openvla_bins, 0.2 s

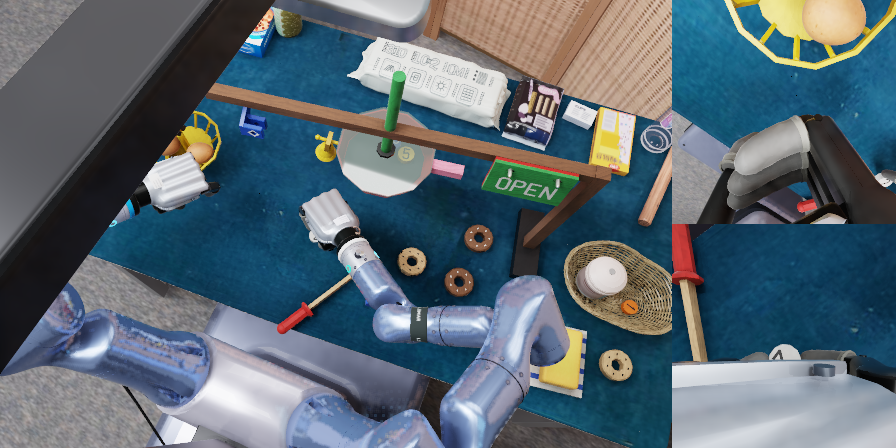R -39 23 1071, -33 42 85, -51 -83 21, 27, tips -23 83 133, -28 128 133, -29 83 76, -47 87 73, -63 88 64. L -271 -48 1027, 10 39 91, 90 -43 9, 41, tips 33 78 135, 38 138 133, 36 85 76, 53 87 71, 70 91 66. Camera 1083, 0 -35 -94

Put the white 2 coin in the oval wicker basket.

148 132 118 135 128 140 0 128 128 128 128 128 128 128 128 128 128 128 128 128 128 128 128 128 128 128 128 128 123 128 128 128 128 128 128 128 128 128 128 128 128 128 128 128
